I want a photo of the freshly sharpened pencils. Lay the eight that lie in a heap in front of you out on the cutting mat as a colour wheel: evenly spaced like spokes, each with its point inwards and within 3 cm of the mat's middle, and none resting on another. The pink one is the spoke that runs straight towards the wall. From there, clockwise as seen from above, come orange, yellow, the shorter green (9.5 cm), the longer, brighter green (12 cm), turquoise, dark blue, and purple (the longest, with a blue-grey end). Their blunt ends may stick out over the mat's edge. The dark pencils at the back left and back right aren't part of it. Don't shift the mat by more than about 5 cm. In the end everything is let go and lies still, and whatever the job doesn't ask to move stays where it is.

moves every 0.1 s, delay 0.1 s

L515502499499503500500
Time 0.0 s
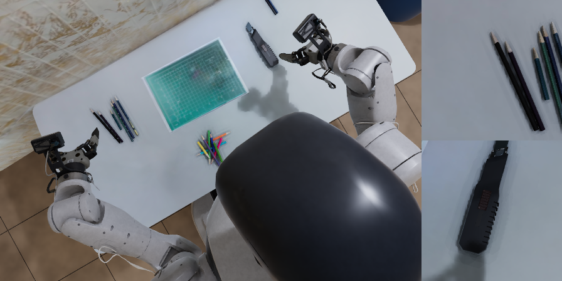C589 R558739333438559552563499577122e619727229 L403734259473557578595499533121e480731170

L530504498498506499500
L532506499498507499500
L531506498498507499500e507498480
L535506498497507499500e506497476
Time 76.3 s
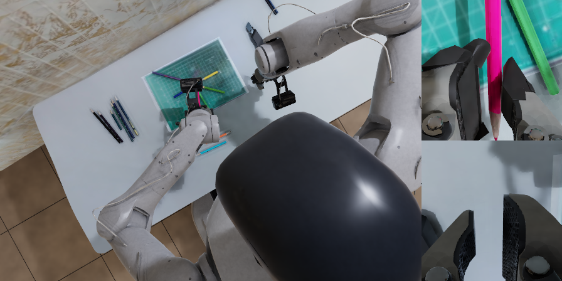C589 R544776307502600495409500459015e590650315 L490779287495592538599500514006e447713199

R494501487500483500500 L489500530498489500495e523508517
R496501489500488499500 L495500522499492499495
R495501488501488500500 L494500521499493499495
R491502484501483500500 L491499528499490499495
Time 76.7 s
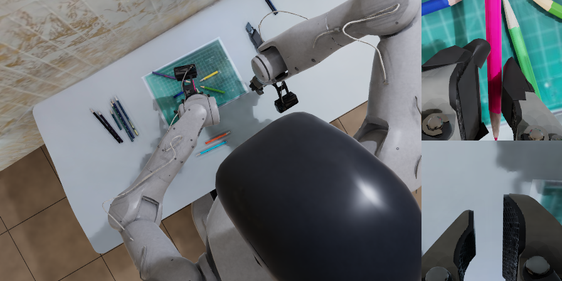C589 R542776303503600496418500443015e584649314 L487779296491593535597500525006e453715206

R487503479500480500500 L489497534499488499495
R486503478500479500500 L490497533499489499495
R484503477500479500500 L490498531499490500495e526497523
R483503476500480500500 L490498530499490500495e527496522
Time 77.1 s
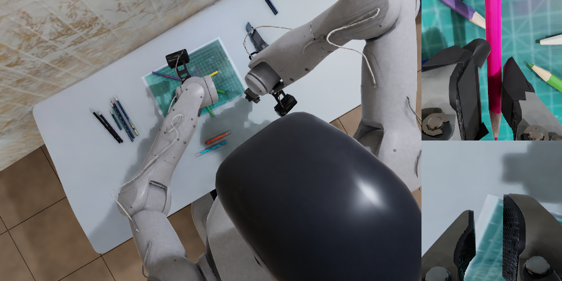C589 R537777296503600498436500423015e575648313 L482779308487594532592500539006e460713215

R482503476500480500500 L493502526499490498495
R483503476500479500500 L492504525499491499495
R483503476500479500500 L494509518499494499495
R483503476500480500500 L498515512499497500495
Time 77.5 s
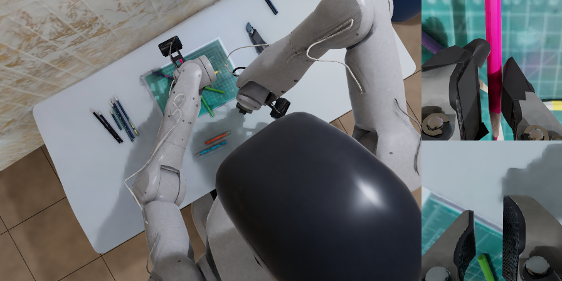C589 R530779287502600500461500408015e564648310 L479780318484594529587499550006e469710223

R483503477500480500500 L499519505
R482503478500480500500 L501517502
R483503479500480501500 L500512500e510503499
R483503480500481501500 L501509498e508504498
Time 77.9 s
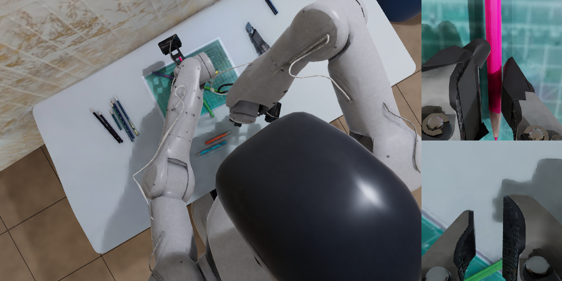C589 R523780278501600500488500401015e553648305 L478786320483594528586500551006e474709226

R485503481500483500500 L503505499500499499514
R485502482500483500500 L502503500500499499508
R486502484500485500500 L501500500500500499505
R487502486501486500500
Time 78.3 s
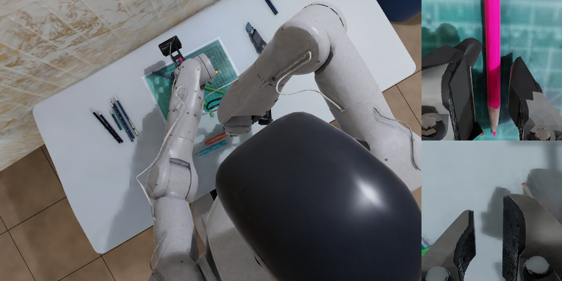C589 R517781271500600500513500401015e545649299 L478788320483595528585500552014e476710226

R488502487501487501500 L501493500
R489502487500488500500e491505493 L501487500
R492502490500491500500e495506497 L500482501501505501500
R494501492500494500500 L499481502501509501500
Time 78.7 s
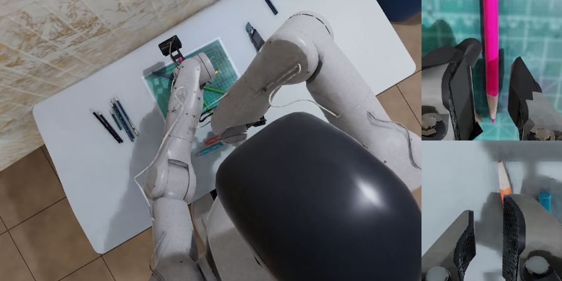C589 R513781266500600500530501405015e540650295 L479785319485595528586499551014e474710225

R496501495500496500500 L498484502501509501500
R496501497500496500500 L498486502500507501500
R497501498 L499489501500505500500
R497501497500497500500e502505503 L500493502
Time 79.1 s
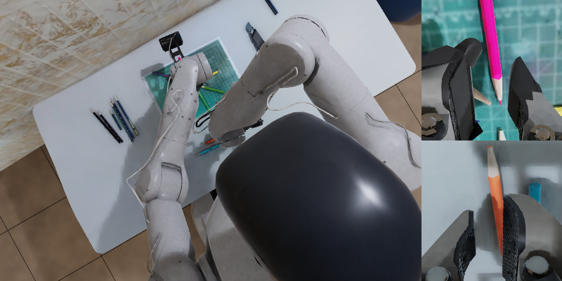C589 R511782263499600500535500407015e539651294 L478779319487595530591499541014e470710224

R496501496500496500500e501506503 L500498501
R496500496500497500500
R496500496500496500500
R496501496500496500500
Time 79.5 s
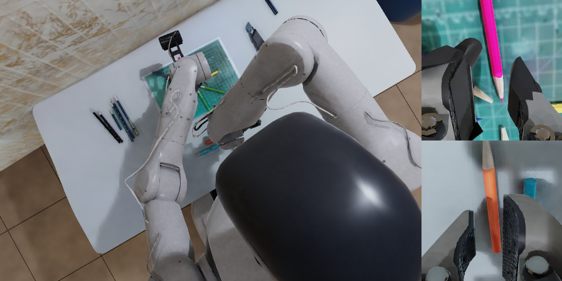C589 R510782262499600500540500408015e538652294 L478779320488595530592499540014e469710224

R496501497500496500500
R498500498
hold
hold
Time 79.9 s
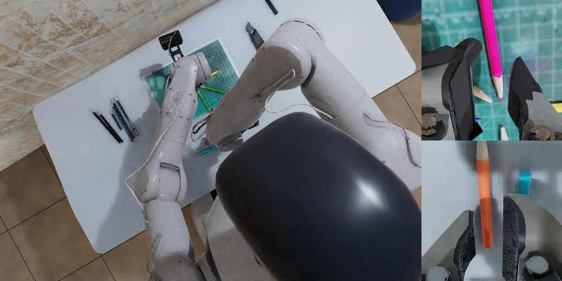C589 R509782260499600500544500410015e537652293 L478778320488595530592499540014e469710224

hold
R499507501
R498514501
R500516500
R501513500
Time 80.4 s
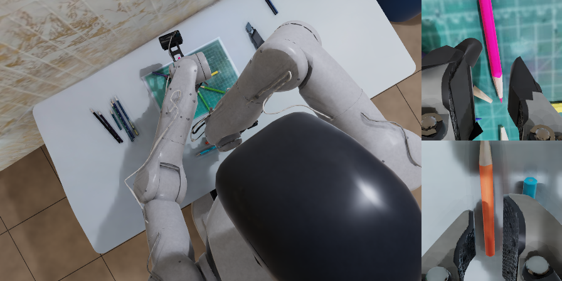C589 R509785261499600500544500410015e536654293 L478778320488595530592499540014e469709224

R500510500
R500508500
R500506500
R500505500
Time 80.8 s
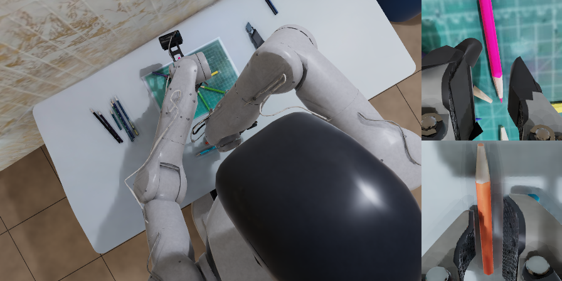C589 R509789260499600500544500410015e536658292 L478778320488595530592499540014e469709224

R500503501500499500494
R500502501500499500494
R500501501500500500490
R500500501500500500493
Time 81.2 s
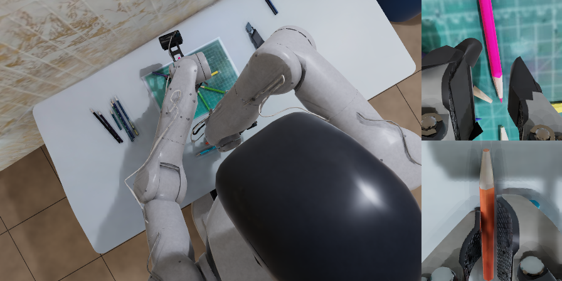C589 R509789260499600500545500411007e535658292 L478778320488595530592499540014e469709224

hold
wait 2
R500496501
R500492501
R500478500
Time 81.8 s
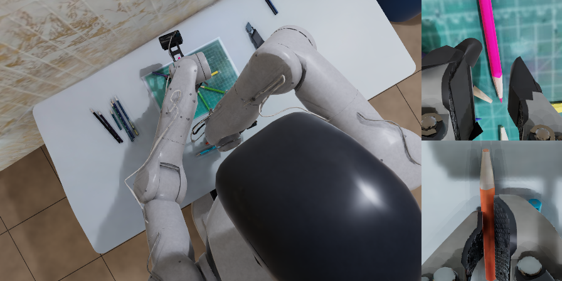C589 R509789261499600500545500411006e536657292 L478778320488595530592499540014e469709224

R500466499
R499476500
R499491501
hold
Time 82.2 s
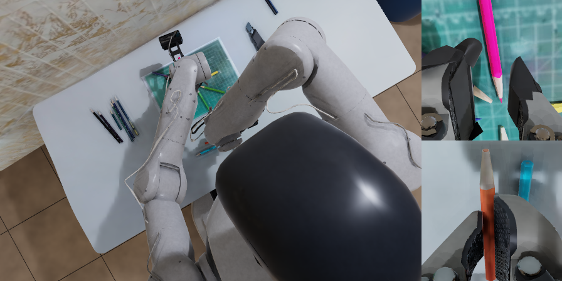C589 R508780261499600500545500411006e538650293 L478778320488595530592499540014e468710224

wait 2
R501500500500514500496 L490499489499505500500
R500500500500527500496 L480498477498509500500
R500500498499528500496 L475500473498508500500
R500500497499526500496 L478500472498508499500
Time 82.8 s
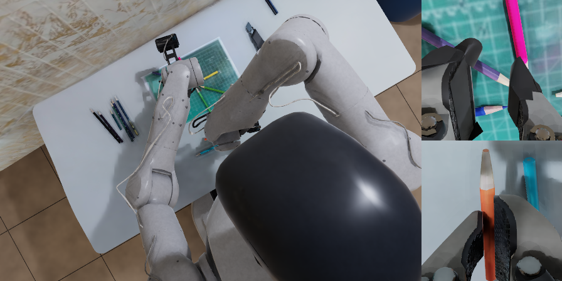C589 R509780261500600501522501403006e540653296 L474777315490595530595500532014e462711219

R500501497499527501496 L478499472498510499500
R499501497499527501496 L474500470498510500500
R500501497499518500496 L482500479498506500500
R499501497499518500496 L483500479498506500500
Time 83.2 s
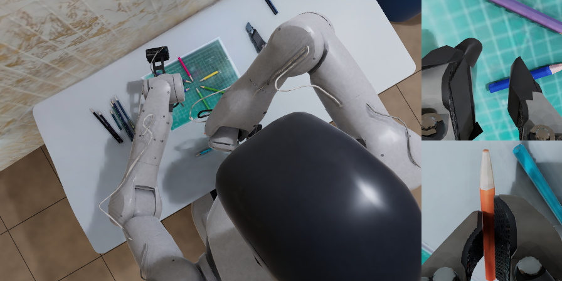C589 R509779261500600501486501401006e545659301 L465777304495596528598500519014e452712209

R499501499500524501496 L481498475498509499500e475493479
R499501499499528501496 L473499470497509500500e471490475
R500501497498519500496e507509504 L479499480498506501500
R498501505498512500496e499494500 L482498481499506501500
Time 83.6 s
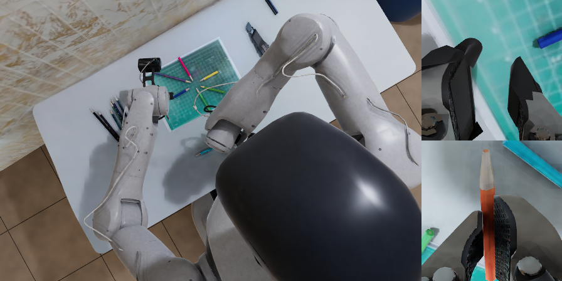C589 R509780261500600501455500411006e551666305 L458777295499597526600499508014e443710201

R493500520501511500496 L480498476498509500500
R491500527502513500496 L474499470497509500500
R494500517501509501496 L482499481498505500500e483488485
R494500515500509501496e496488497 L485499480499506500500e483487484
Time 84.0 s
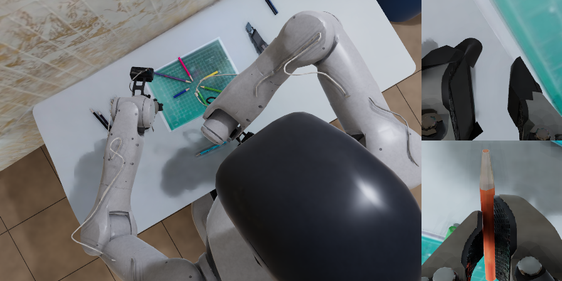C589 R507779266500600500441500419006e552665306 L450776286502597523600499496014e437707193

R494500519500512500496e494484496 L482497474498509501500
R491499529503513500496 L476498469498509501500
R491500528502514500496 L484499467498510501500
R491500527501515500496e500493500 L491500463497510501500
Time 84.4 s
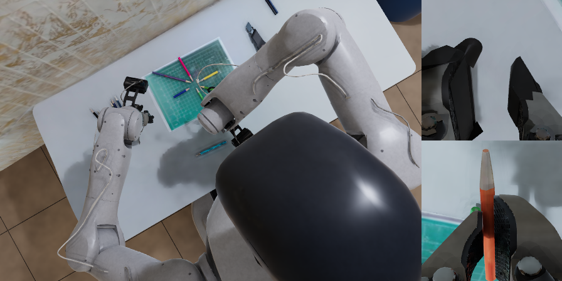C589 R505779273500600500429500430006e552661306 L444775276504598521599499483014e431702185

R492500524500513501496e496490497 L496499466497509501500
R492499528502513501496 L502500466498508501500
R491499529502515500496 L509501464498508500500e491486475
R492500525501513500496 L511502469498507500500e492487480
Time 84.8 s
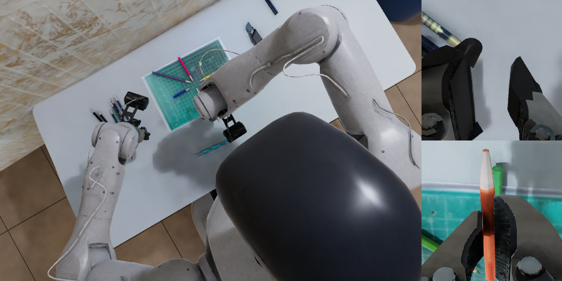C589 R501779283500600500416500446006e552659306 L443774263506598518596500471014e428698175

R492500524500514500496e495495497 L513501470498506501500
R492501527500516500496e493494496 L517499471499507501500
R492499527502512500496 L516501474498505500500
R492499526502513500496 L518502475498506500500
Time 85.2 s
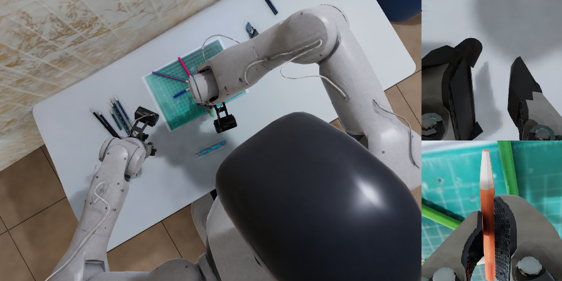C589 R498779292500600499407500464006e551659306 L449774252507599515593500462014e426694168

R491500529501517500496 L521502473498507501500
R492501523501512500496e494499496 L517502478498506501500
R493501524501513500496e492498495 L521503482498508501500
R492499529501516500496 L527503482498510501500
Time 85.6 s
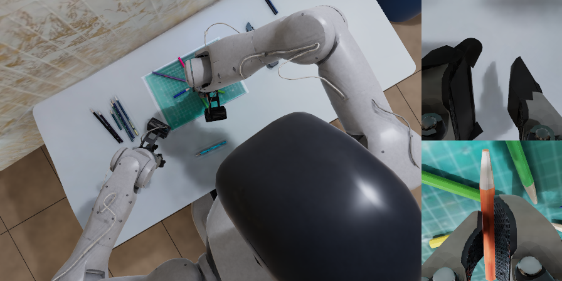C589 R495779301500600500401500483006e551660305 L456775244507599513589500454014e426693164

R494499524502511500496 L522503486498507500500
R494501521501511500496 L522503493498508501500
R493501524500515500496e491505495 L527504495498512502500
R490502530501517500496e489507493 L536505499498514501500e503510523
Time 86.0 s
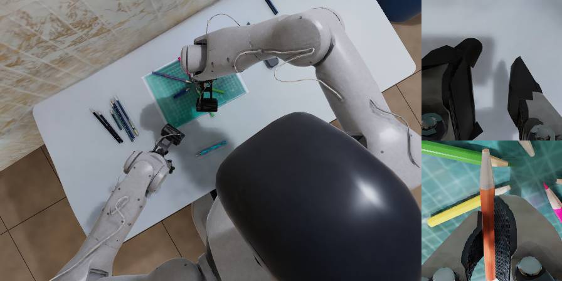C589 R492779310500600500400500502006e550661305 L465776239506599509583500443014e427695165

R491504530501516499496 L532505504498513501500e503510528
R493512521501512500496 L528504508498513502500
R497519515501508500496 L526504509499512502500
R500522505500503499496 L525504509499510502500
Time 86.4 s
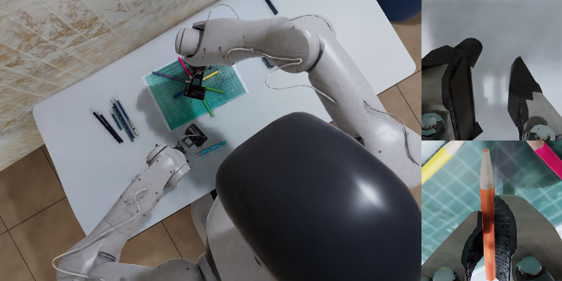C589 R489781320500600501402500522006e546666302 L478778241506600505571499429014e429699175

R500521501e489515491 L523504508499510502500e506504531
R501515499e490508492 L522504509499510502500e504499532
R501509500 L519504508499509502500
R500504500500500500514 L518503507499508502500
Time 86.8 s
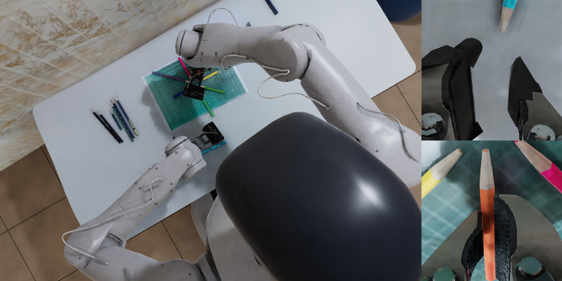C589 R489788320501600500403500523006e544671300 L488780244504600502560499420014e431702187

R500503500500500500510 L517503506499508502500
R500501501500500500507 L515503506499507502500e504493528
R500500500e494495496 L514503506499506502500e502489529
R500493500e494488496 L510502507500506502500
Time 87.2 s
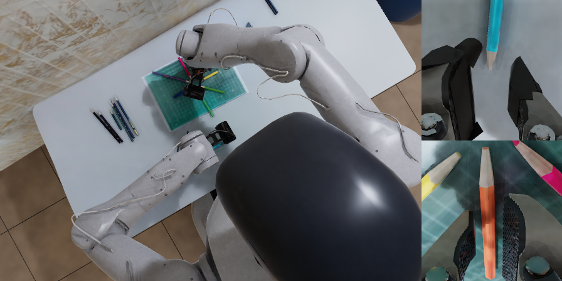C589 R488788320500600500403500524015e543671300 L495781247503600500551499414014e434702196

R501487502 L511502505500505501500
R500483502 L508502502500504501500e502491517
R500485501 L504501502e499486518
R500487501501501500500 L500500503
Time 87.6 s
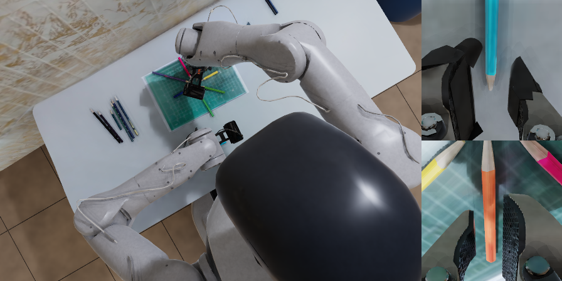C589 R489784320500600500403500523015e542667299 L499782248502600500546499411014e436700203

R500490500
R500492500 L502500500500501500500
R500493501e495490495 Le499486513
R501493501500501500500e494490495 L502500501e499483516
